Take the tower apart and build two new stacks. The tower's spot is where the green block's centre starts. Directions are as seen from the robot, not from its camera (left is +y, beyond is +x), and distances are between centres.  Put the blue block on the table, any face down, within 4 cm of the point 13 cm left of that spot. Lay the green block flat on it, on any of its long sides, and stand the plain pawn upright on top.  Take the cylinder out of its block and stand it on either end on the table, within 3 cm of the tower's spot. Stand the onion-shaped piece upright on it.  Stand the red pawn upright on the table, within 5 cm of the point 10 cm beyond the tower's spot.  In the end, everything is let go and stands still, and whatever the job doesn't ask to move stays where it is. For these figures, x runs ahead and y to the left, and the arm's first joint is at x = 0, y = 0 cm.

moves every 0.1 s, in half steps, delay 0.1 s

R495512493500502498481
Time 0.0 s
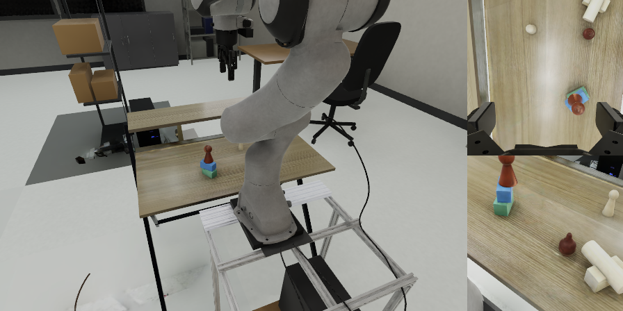C535 R497576484499600503535503406085e540507369

R487522486500504498481
R475552470501512494482
R460580454500520490500
R444616434499532484500
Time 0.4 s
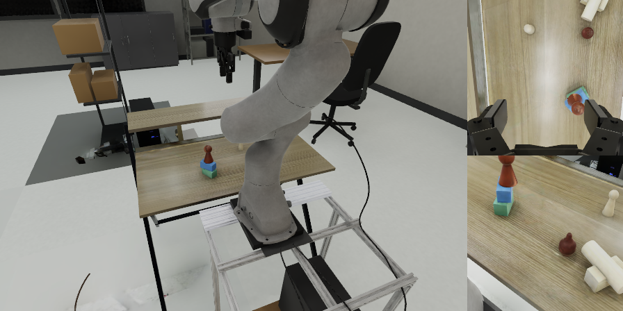C535 R495580482502600503531502405066e539507369

R436638420501540480500
R435650414500546478500
R437656413500548476500
R440656421498548476500
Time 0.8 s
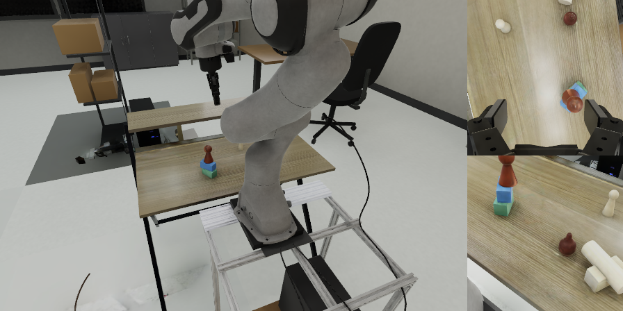C535 R485600470514599502510501400066e535506369

R443654427496546478500
R451638441495538483500
R459626452494530487500
R472598468493522493500
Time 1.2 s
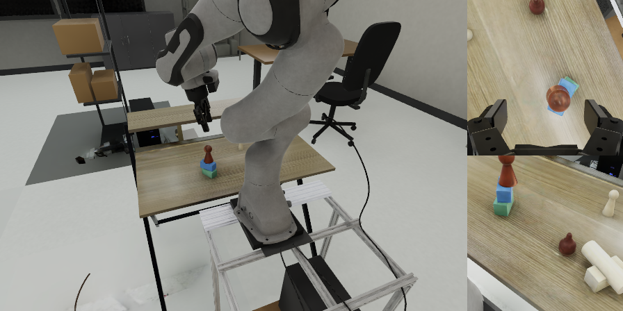C535 R479619460525597500490503401066e528503375

R482576479493516495500
R492548489494510499500
R497528494496508499500
R500516498498506498500
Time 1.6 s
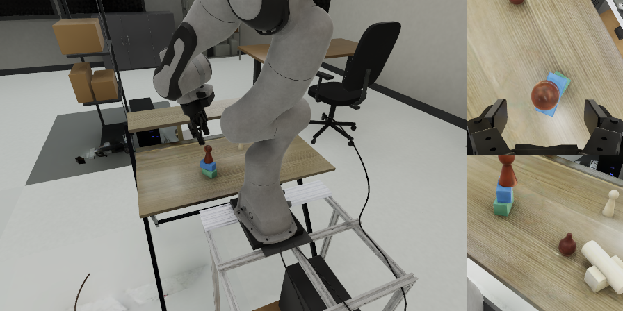C535 R477627458527596496485500401066e523501383

R500510498
R498510498
R498510498
R498510498
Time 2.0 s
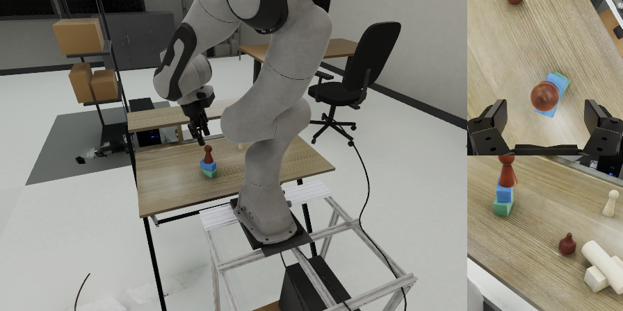C535 R477628458527596496484501401066e523500384

R498508498
R498506498
R496504501
hold
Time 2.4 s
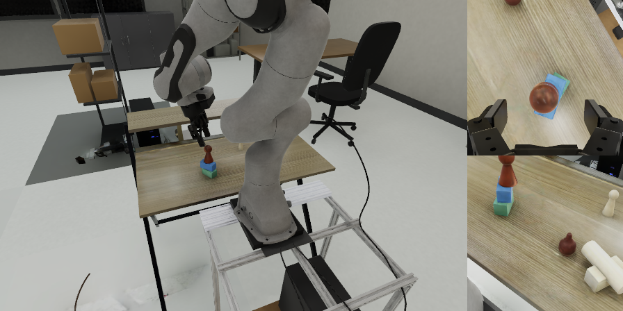C535 R477629457528596495483500401066e522500385

R496498501
hold
hold
hold
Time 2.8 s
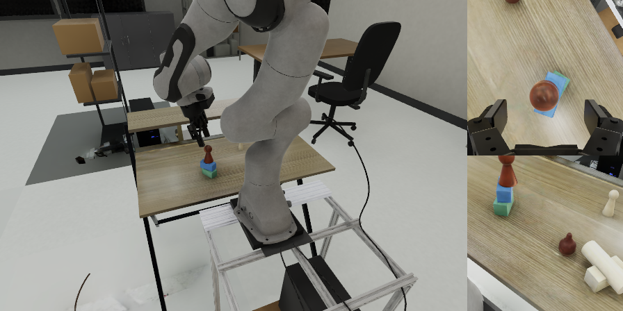C535 R476629458527596495483500401066e522500386

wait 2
R504506499
R508514499
R512532500
R518550501
R518558499
R520560499
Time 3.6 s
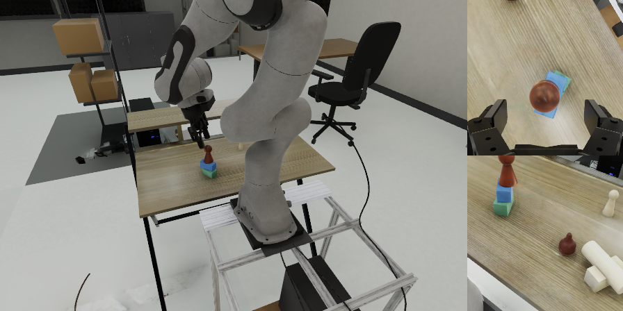C535 R477633458526596495482499402066e520499388

R516548499
R515536504
R513522506
R514512508504496497500
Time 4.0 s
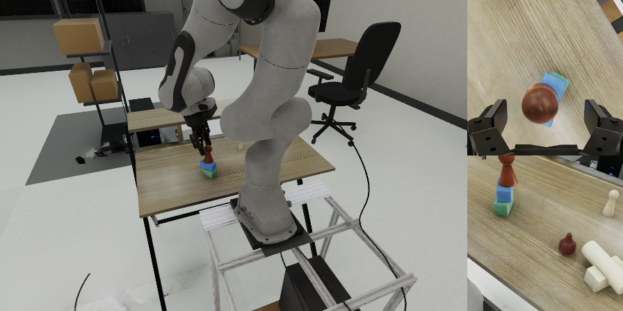C535 R477639457526596493481497402066e518499393

R514506508506496497494
R514504508506494497494
R514504508506494497488
R514504508506494497493
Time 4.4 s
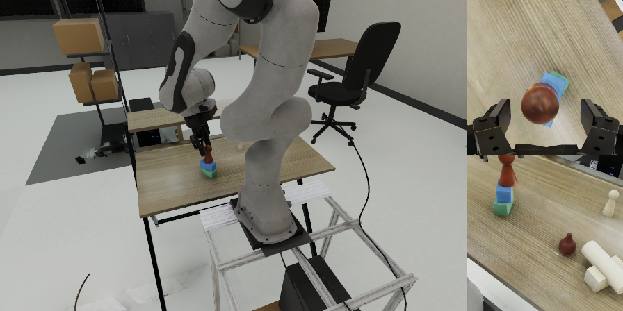C535 R477639457526596493482498402060e517499394

R513504506504496497486
R511504502502498498492
R507502503502500500484
R502500502502500500491
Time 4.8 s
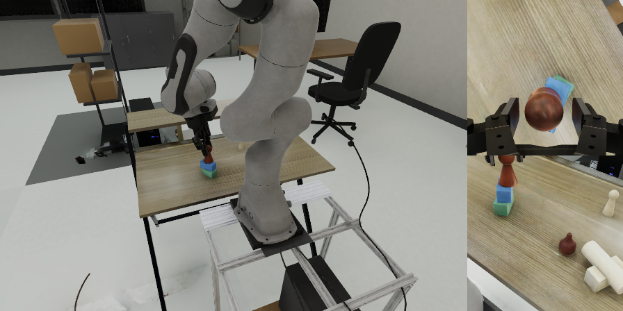C535 R479640457527596495484499401046e517499394

R500500502500500500486
R500498502500500500494
R500498502500500500488
R500498502500500500494
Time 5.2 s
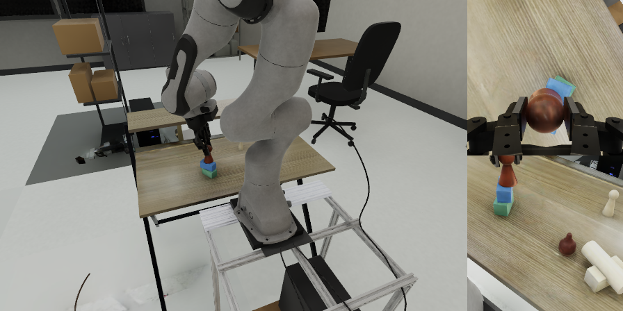C535 R479640457527596495484500401032e517499394

R500498502500500500469
R500498500500500500471
R500484500500500500471
R500470500500500500471
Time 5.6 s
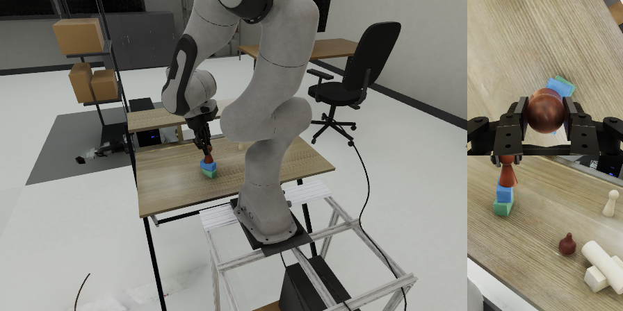C535 R479640457527596495484500401029e518499394

R497458507500502500490
R492448514
R478464536500506500490
R467486556500508500490
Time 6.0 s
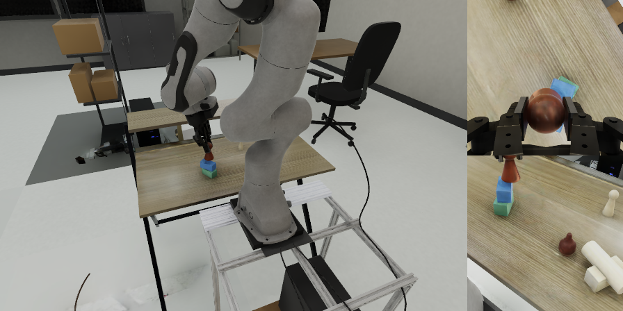C535 R479637459527596495481500402029e518499394

R462524575498514500490
R455560583494520501490
R451584569490520502490
R448596551487520504490
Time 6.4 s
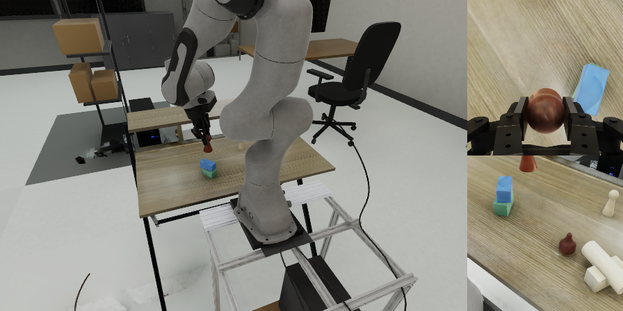C535 R477639473528596498474506404029e515499406

R452586530487516504490
R460572517490512504490
R471552511494508503490
R479538506
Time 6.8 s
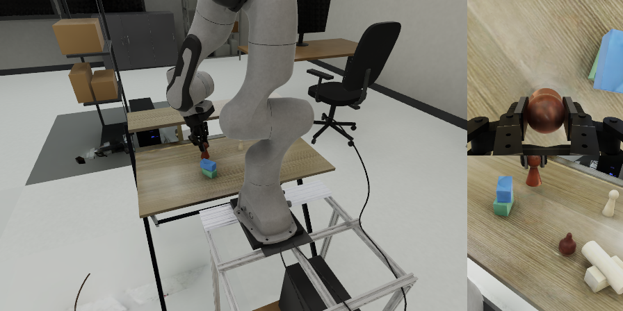C535 R473651476526596492467501406029e512501426

R485526505
R487520504
R486514502
R486512502
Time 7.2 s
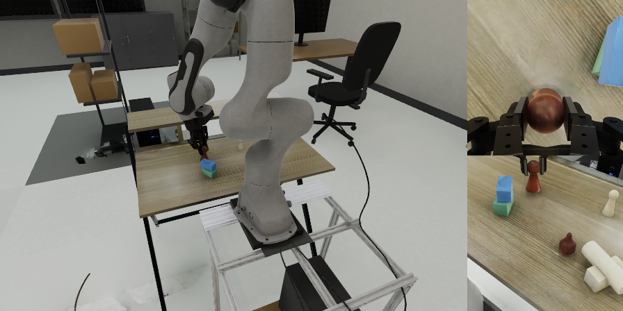C535 R472654477526596491466501406029e512503431

R486510502
R486508502
R486506502
R486506502
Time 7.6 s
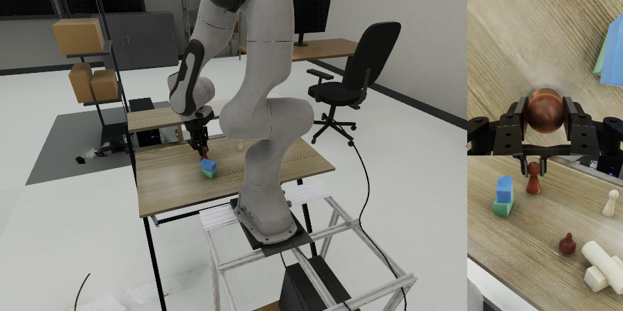C535 R472654477526596491466501406029e512503433

R486506502
R488504500
R490504500
R493502497
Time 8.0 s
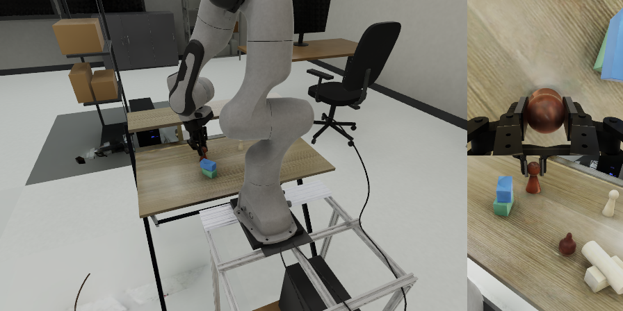C535 R471655477525596491466500406029e511504433

R497502496
R499502496
R501502496
R502502498
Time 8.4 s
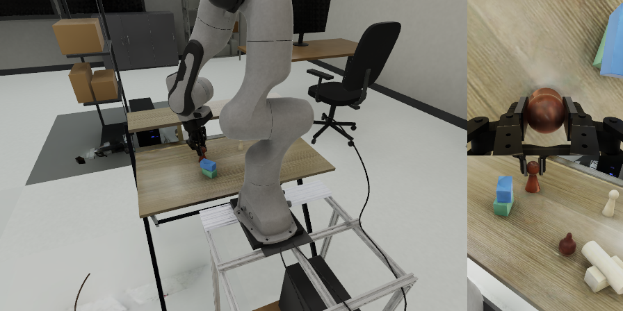C535 R470655477525596491466500406029e511504434

hold
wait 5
R502502498498500498537
R502502498498500498537
R502502498498500498537
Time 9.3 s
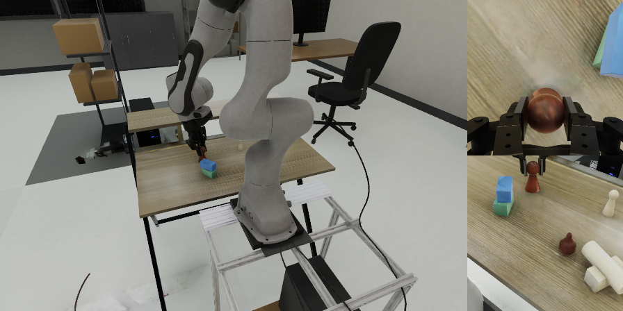C535 R470655477526596491466500406038e511504434

R502498500500500500528
R501480504502500500515
R499464508
R499440506
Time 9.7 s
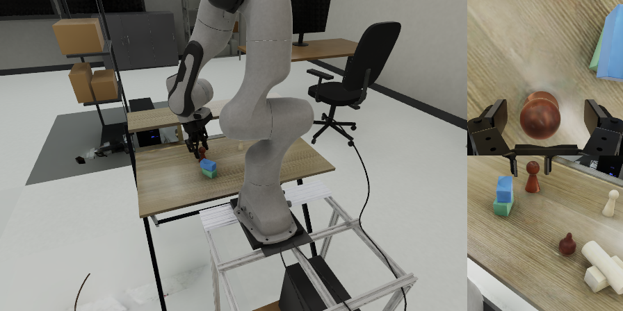C535 R470656476526596489466499406066e511504434

R501418504
R507412481502502500500
R514412461504506497500
R525436423501512496500
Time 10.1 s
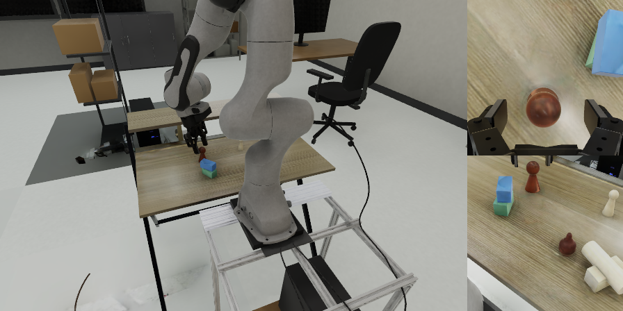C535 R470648476527595487463498407066e511502428

R536460392501518494500
R544488387501518494500
R545508397503518493500
R539514429505514495500
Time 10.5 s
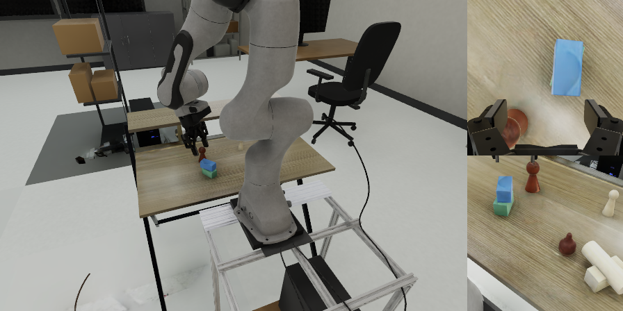C535 R473646462530594482455498411066e512500418

R529518456506512499500
R517510479505508503500
R511502492505506503500
R505496495505504503500
